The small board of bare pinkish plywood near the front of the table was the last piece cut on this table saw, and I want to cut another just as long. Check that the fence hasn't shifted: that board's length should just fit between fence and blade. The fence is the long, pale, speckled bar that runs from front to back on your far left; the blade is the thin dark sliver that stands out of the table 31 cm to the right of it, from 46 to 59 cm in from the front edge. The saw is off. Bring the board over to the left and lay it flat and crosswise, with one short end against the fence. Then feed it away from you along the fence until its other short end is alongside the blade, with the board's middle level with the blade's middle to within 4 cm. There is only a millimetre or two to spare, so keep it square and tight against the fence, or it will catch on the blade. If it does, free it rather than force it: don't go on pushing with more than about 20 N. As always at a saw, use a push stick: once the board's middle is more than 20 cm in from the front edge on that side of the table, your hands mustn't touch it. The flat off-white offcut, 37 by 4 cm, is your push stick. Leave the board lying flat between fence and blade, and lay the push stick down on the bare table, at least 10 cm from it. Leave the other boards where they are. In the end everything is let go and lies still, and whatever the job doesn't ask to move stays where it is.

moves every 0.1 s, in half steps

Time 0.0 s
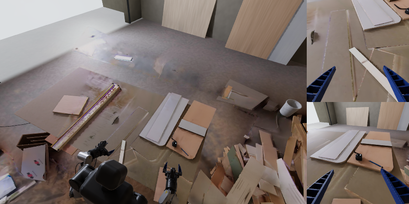C548 R551856380516523596599500484102e497850263 L398862423552558563576502435102e354852323

R499508492495492498488 L505508496504512509475
R497516484490486493489 L509516490505524517475
R503530468484478488494 L514526483508536529485e431464513
R501540458478470485500e565460463 L518534477512546536500e419454520
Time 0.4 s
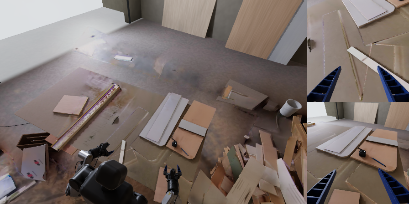C548 R549859376504529595600493498092e503847260 L400866421555563556560518422078e346849325

R505544452476466484500e571456469 L520542471511552541500
R502548449473464483500 L519540474513552540500
R504546450473464483500 L520536476513552540500
R503542453475462483500 L520536476513552540500e450454555
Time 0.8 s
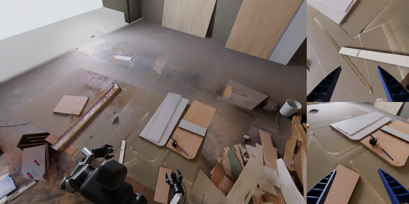C548 R549869366484547587595484527092e517838256 L404873415553574542518538409078e337842333

R503542453475462483500 L520536476513552540500e451450563
R501544452473464483500 L519540474511554541500
R499542452473464483500 L520536476513552540500
R500542454475462483500 L521534478515552539500
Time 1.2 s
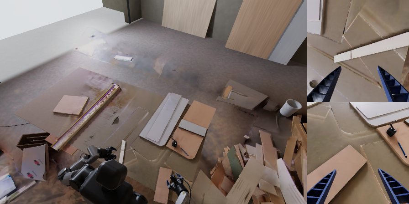C548 R548878356469565569581480555092e527830257 L408881411543585531472545416078e331834346

R500542454476462484500e555444511 L522534475513554540500e493458584
R499542452474462485500e555438511 L523534477513554540500e499454592
R501546447472462482500 L519534479514554542500
R498544451473462483500 L518536477513552540500
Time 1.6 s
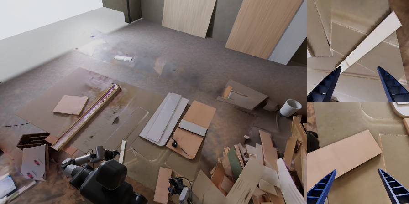C548 R548886345462580546560483578092e537821260 L411889406527593526430538439078e333829362

R497542453475462483500 L521534478515552539500e542490576
R498540455476462484500e535452526 L523534477515552539500e548490575
R498536460478466485500e535450524 L519538479513554540500
R504534459478470485500 L521544478512552538500
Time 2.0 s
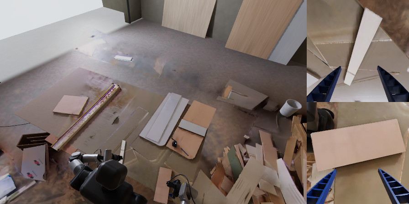C548 R548894336463590522536492593092e543814265 L415896401510595529405518474078e343828375

R499528468483474490500 L519548479511542530500
R500522476487480490500 L512546484510536528500
R501516482490486493500e517468514 L509536485507526521500e554480548
R496510486491488495500e519464514 L506524493506520515500
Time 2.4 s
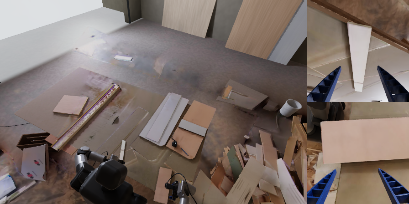C548 R547898332465593510524499597092e545811269 L418905398501594533400502497078e354826386

R505506487494492496500 L503512497503510507500
L502504499
hold
hold
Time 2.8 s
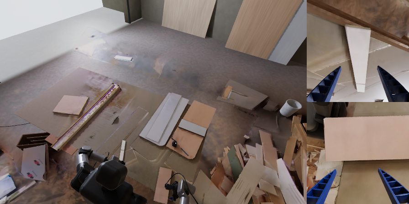C548 R548899331466594507521500598092e546809270 L418906398500594534400500500078e356826387

hold
L499504498
L498508496
L498508495
L498508495e508480518
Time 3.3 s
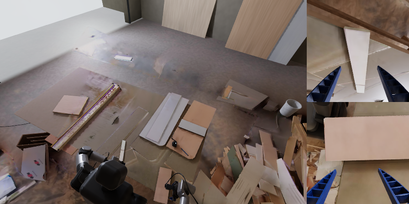C548 R548899331466594507521500598092e546809270 L418907396500594534400500499078e356826387

L498508496e511474521
L496506502
L497508497
L497506499
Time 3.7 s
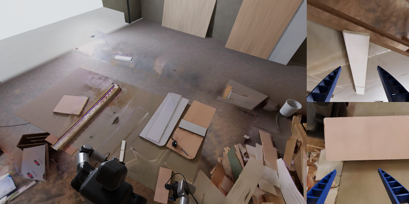C548 R548899331466594507521500598092e546809270 L417908396499594534400500500078e358823389

L498508496e510484513
L498508496e514480516
L497506499
L497506499
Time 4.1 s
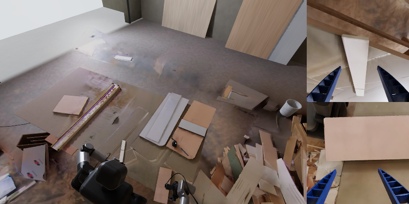C548 R548899331466594507521500598092e546809270 L417910395499594534400500500078e360821391

L499508498
L499510498e511488510
L499508498e515482515
L500506504
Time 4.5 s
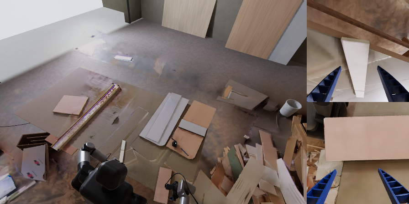C548 R548899331466594507521500598092e546809270 L417911395500594534400500500078e362820392

L499508503
L500508500
L501508497
L501510497e513488510
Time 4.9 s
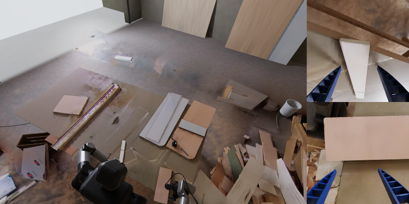C548 R548899331466594507521500598092e546809270 L417913395499594534400500499078e362820393

L499508498e516484512
L500506504
L500508500
L500500500
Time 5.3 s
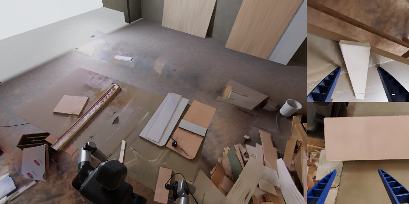C548 R548899331466594507521500598092e546809270 L417914395499594534400499500078e364818394

hold
L500498500
hold
R497518499 L499498498500500500460
R493536499 L499498498500500500460
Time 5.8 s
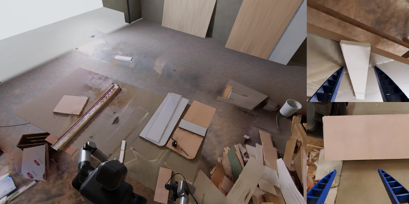C548 R548901331467594507521500598092e545810270 L417913395500594534400500500054e364818394

R487548495 L497498499500500500460
R487550495e496514506 L498500501500500500460
R489544494e499508507 L498500501500500500461e511484510
R492536492 L500500500500500500461e515480513
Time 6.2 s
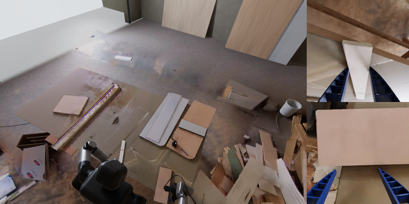C548 R546910330466594507521500598092e545813271 L417913395500594534400500499040e365817395

R495518498 L499500503500500500461
R496506500 L500500500
hold
hold
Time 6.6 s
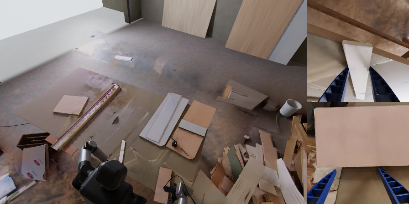C548 R546912329466594507521500598092e544814272 L417913395500594534400500500040e366816395

hold
hold
hold
hold
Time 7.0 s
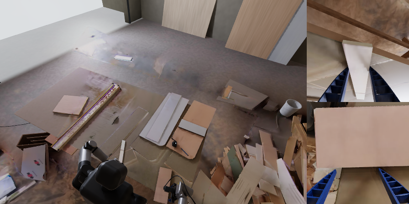C548 R546912330466594507521500598092e544814271 L417913395500594534400500499040e366815396

hold
R483500501499502498500 L500488515500504500490
R466500502499504498500 L500478530500508500490
R441500491500516496500 L500480559502512499490
R426502480497528493500 L500486574502516499490
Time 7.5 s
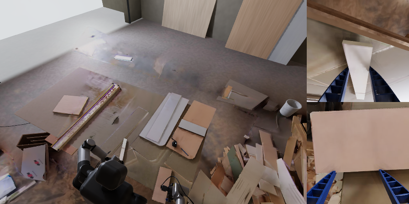C548 R538912330471595510532499595092e543813267 L417911402502594533400500507040e363810397

R398500477495536493500 L495492587503516501490
R386500484496542491500 L496496587502516499490
R373500490494542492500 L495498587502516499490
R367498501492544492500 L493498588503516501490
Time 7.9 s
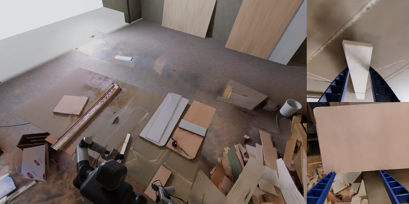C548 R518912328484598513561499579091e540816262 L416910419507594533402500520040e360803398

R366496517493544494500 L493498588503516501490
R368496532494544496500 L495498587500516500490
R376496545492544497500 L495498587500516500490
R377496554492544497500e487556639 L494496590502516499490e505500502
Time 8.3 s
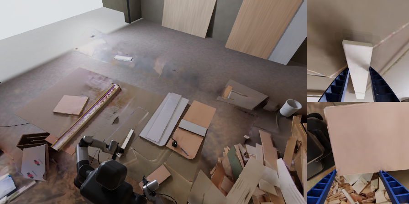C548 R494912333494599510585500552091e529834273 L415910437511594531406500533040e361800399

R389496566492544497500e532490702 L495498587502518499490e510506502
R406498569488544492500e524458740 L497500584502516499490
R413498586485546491500e481458735 L498498586502516499490
R417498600487548490500e441466705 L497498584502516499490
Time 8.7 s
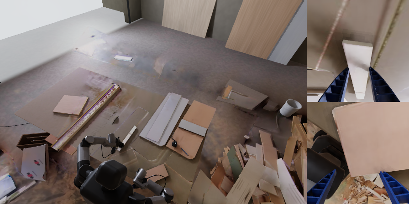C548 R474912346498600501598502518091e529832310 L414910454516594530411500546040e365801399

R432496610490542491500 L498500575502512499490
R438498603488544497500 L499502564500510500490
R448496606489548500500 L500510544500508500490
R457496606489546500500 L499512533499504498490
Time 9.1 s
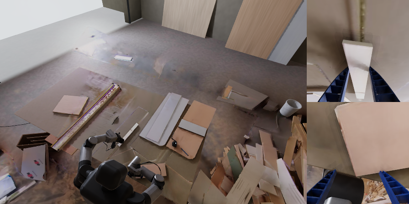C548 R462912367499600493599500486091e512829332 L414910466518594529416500554040e371807400

R468498592489540500500e430468565 L500514520499504498490
R475498578492534501500e441462559 L501512517
R494498561496524500500 L501508508
R497500543496518500500 L503504501
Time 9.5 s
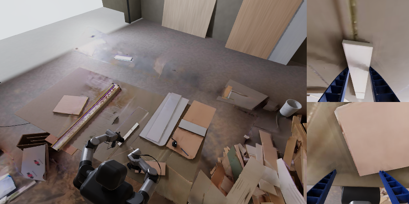C548 R458912381496599487594500465091e501824342 L413912469519594529416500554040e374811399

R497500523498510501500
R497498508e499488507
Re506490504
R507500501
